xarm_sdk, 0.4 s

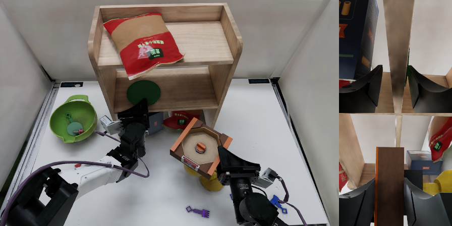R 265 -161 231, 100 2 -1, -1 -1 -100, 40. L 459 93 203, 99 15 -9, 9 0 100, 40. Camera 0 11 831, 56 -2 -83, -1 -100 2
right.set_servo_cartesian([264.9, -161.3, 230.7, -90.3, -0.7, -88.7])
right.set_gripper_position(381)
left.set_servo_cartesian([459.0, 92.9, 203.2, 95.1, -0.5, 98.4])
left.set_gripper_position(385)

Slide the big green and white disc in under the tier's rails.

right.set_servo_cartesian([264.9, -161.2, 230.7, -90.3, -0.7, -88.7])
right.set_gripper_position(0)
left.set_servo_cartesian([442.4, 92.7, 189.5, 96.6, -1.7, 98.8])
left.set_gripper_position(384)
